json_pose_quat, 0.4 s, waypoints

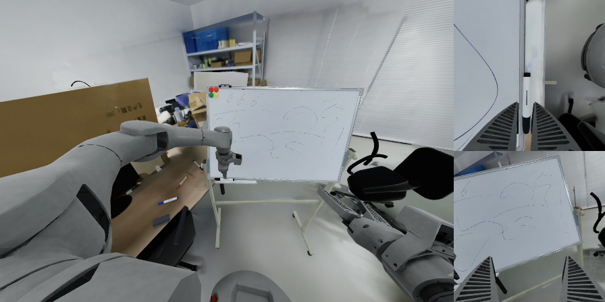R 364 -245 278, 94 3 -34, -8 -95 -30, 119. L 625 207 59, 23 11 -97, -96 -12 -24, 24. Base. Head 12 36. Camera 49 37 674, 79 20 -58, 19 -98 -8
{"right": {"position": [0.364, -0.245, 0.278], "rotation": [0.101, -0.809, 0.118, -0.567], "gripper": 0.119}, "left": {"position": [0.625, 0.207, 0.059], "rotation": [0.116, -0.747, 0.652, -0.050], "gripper": 0.024}, "base": [0.000, 0.000, 0.000], "head": [0.204, 0.627]}

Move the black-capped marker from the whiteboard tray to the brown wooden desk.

{"right": {"position": [0.364, -0.245, 0.279]}, "left": {"position": [0.632, 0.211, 0.022], "rotation": [0.114, -0.754, 0.645, -0.048], "gripper": 0.023}, "base": [0.000, 0.000, -0.001]}
